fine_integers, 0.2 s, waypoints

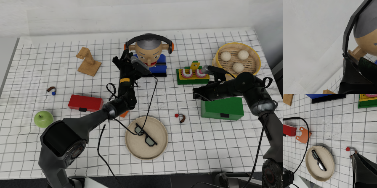R 316 -206 180, 25 46 -85, 6 -89 -46, 0. L 493 58 238, 100 -4 -3, -4 -60 -80, 20. Camera 4 3 857, 44 1 -90, -3 -100 -3
31587,-20566,18016,-26376,-3,-3627,0,49292,5753,23795,-16851,8802,-16739,2013

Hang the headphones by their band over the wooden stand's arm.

31587,-20566,18016,-26375,-5,-3620,0,49789,5063,25713,-16513,8444,-17204,2100
